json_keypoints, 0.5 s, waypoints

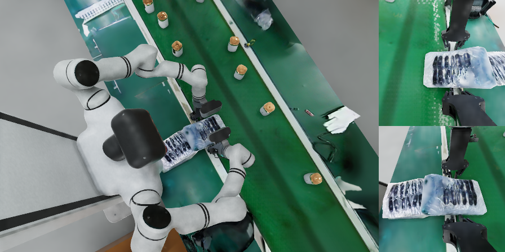R 310 -93 37, -11 31 -94, 99 -2 -12, 22. L 315 63 34, -12 -30 -95, -99 2 12, 22. Camera 141 -155 1223, 9 17 -98, 88 -47 0
{"right": {"points": [323.2, -130.2, 150.7, 289.4, -92.5, 39.9, 331.2, -93.4, 34.9]}, "left": {"points": [328.9, 98.9, 147.4, 293.7, 63.0, 36.4, 335.3, 62.3, 31.4]}}

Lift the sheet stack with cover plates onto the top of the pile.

{"right": {"points": [327.3, -119.4, 231.2, 293.1, -78.3, 121.7, 334.8, -78.8, 116.5]}, "left": {"points": [332.4, 89.3, 228.6, 296.5, 49.0, 119.4, 338.2, 48.4, 114.0]}}
